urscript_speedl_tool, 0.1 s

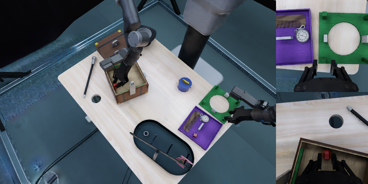R -102 791 438, -43 84 -32, -60 0 80, 21. L 419 810 285, -30 91 29, 69 0 72, 32. Camera 879, 0 90 45, 100 0 0

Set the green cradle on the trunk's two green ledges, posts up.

speedl(in_tool([0.074, 0.005, -0.137, 0.03, -0.01, -0.04]), a=5) # right
rq_move(175) # right
speedl(in_tool([-0.038, 0.008, 0.091, 0.00, 0.00, 0.00]), a=5) # left
rq_move(144) # left
